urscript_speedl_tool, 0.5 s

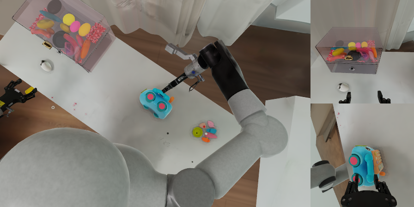R 58 957 173, -60 72 -34, 56 68 46, 40. L -531 867 164, 41 57 71, 86 0 -50, 69. Camera 1123, 0 99 11, 100 0 0

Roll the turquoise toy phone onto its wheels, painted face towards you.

speedl(in_tool([0.002, 0.010, 0.010, -0.04, -0.13, -0.09]), a=5) # right
rq_move(106) # right
speedl(in_tool([0.000, 0.000, 0.000, 0.00, 0.00, 0.00]), a=5) # left
rq_move(0) # left
